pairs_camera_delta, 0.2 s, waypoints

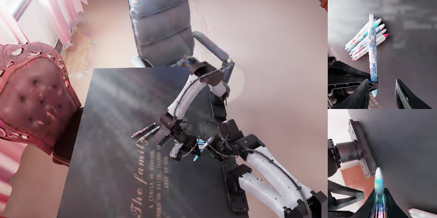R 153 204 929, 67 73 14, -40 20 90, 10. L 203 186 908, -38 28 88, 71 70 8, 36. Camera 948, 0 -57 -82

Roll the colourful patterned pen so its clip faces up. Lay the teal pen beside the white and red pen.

R: position x=+6 y=+1 z=-3 rotation rx=-1.5 ry=+1.0 rz=-1.2 grip=-6 | L: position x=-2 y=-5 z=+4 rotation rx=+1.4 ry=+0.0 rz=+1.9 grip=-1
